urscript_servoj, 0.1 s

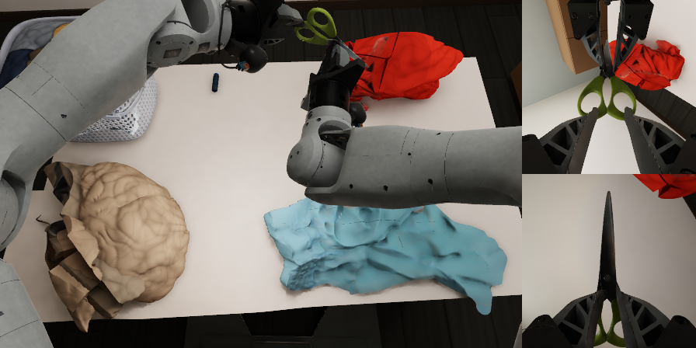R joints 20 -71 -47 -101 -86 -15 76, 625 -100 332, 99 -13 -6, 2 57 -82, 17. L joints -15 -59 19 -69 5 -30 -15, 627 -28 384, 45 -74 -50, 3 57 -82, 32. Camera 153 0 845, 39 6 -92, 2 -100 -6
servoj([0.3520, -1.2363, -0.8237, -1.7583, -1.4940, -0.2596, 1.3263]) # right
rq_move(203) # right
servoj([-0.2696, -1.0343, 0.3294, -1.2008, 0.0877, -0.5214, -0.2664]) # left
rq_move(155) # left

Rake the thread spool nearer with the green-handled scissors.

rq_move(255) # right
servoj([-0.2589, -1.0548, 0.3299, -1.1850, 0.0922, -0.5124, -0.2598]) # left
rq_move(159) # left
